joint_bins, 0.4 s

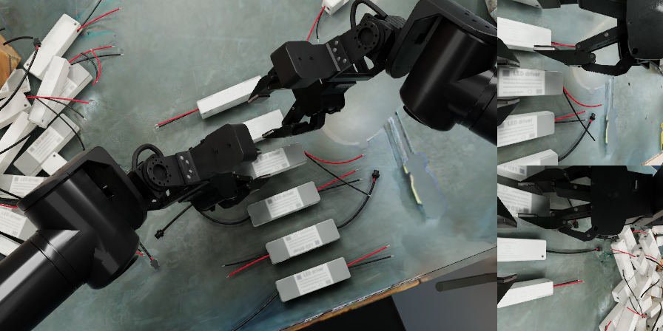R joints -31 -38 49 -90 -10 20 61, 452 -78 68, -1 71 -71, 100 2 0, 47. L joints -54 37 -89 -98 39 26 -27, 391 -38 47, 0 -71 -71, -100 0 -1, 30. Camera 221 35 975, 19 -7 -98, -35 -94 0

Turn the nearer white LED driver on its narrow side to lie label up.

128 128 128 128 128 128 128 112 134 123 125 142 122 117 127 0
